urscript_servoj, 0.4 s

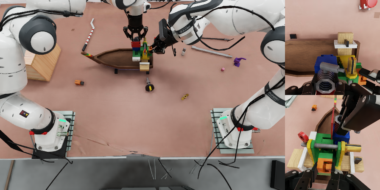R joints 44 12 -2 -129 82 148 -119, 411 -58 170, 1 71 -71, 100 -1 0, 29. L joints -27 36 -21 -80 1 103 -46, 443 34 204, -27 1 -96, -2 -100 0, 35. Camera -225 8 1027, 37 -1 -93, -2 -100 0
servoj([0.7760, 0.2119, -0.0381, -2.2552, 1.4356, 2.5917, -2.0705]) # right
rq_move(172) # right
servoj([-0.4780, 0.6289, -0.3657, -1.4025, 0.0174, 1.7985, -0.7998]) # left
rq_move(154) # left

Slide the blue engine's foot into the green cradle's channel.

rq_move(254) # right
servoj([-0.4754, 0.5831, -0.3768, -1.4791, 0.0054, 1.8286, -0.8126]) # left
rq_move(255) # left
